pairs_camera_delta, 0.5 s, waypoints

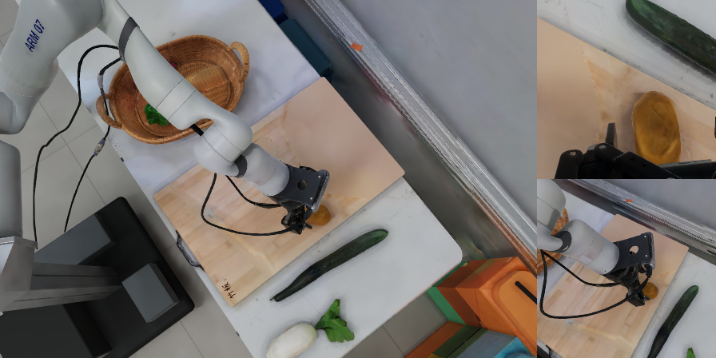R 111 73 1014, 50 36 79, -33 92 -21, 88. Camera 1102, 0 -23 -97

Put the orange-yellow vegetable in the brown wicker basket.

position x=-3 y=+4 z=+46 rotation rx=+0.1 ry=+0.4 rz=+3.0 grip=+1
